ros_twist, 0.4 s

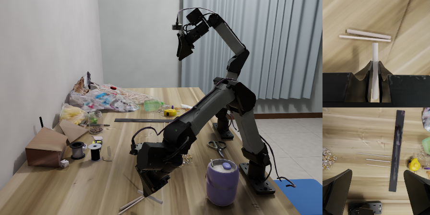R 249 -271 425, 78 -5 -62, 0 -100 7, 87. L 428 375 65, 53 -45 -72, -65 -76 -1, 9. Camera 424 1114 597, -6 -95 -31, -100 6 0

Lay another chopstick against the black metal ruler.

right_twist: {linear: {x: 0.000, y: 0.000, z: 0.000}, angular: {x: 0.00, y: 0.00, z: 0.00}}
right_gripper: {position: 0.087}
left_twist: {linear: {x: 0.003, y: -0.011, z: -0.003}, angular: {x: 0.01, y: 0.02, z: -0.02}}
left_gripper: {position: 0.000}
